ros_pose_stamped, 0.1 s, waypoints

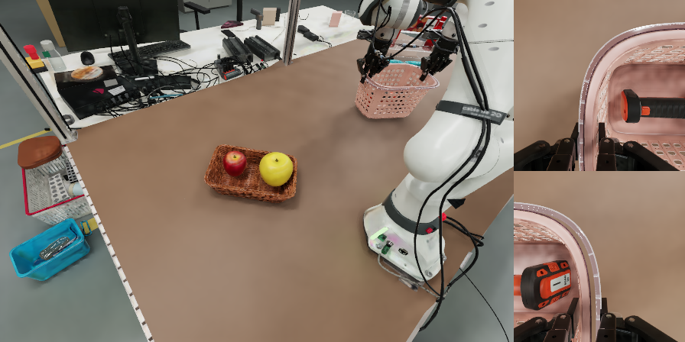R 312 -175 176, -1 2 -100, -50 -87 -1, 25. L 456 79 171, -2 0 -100, -49 -87 1, 21. Camera 2 1096 671, 48 -46 -75, -63 -77 8
right_pose: {position: {x: 0.3116, y: -0.1755, z: 0.1762}, orientation: {x: -0.967, y: 0.256, z: 0.005, w: 0.007}}
right_gripper: {position: 0.0253}
left_pose: {position: {x: 0.4556, y: 0.0792, z: 0.1707}, orientation: {x: 0.968, y: -0.251, z: -0.009, w: 0.004}}
left_gripper: {position: 0.0210}

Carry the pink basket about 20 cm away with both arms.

right_pose: {position: {x: 0.3119, y: -0.1734, z: 0.1665}, orientation: {x: -0.966, y: 0.259, z: -0.001, w: 0.003}}
right_gripper: {position: 0.0003}
left_pose: {position: {x: 0.4546, y: 0.0832, z: 0.1650}, orientation: {x: 0.968, y: -0.252, z: -0.001, w: -0.002}}
left_gripper: {position: 0.0000}
